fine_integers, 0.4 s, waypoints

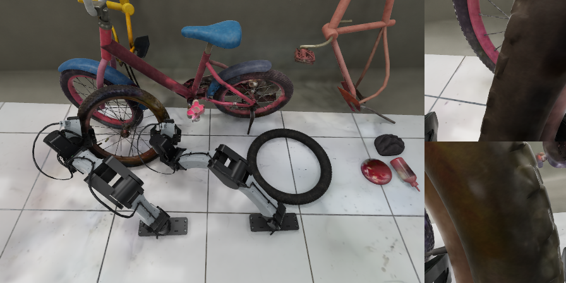R 414 227 150, 98 13 -18, 9 -97 -20, 86. L 358 572 220, 89 29 -34, 24 -95 -19, 84. Camera -196 34 980, 53 -2 -85, -4 -100 0
41369,22737,14970,-22560,888,-18598,8580,35850,57159,22028,-23518,-1245,-15946,8430

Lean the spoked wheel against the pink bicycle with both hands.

36310,21104,15245,-23021,235,-18336,8658,31716,53398,22854,-24154,-116,-15929,8642
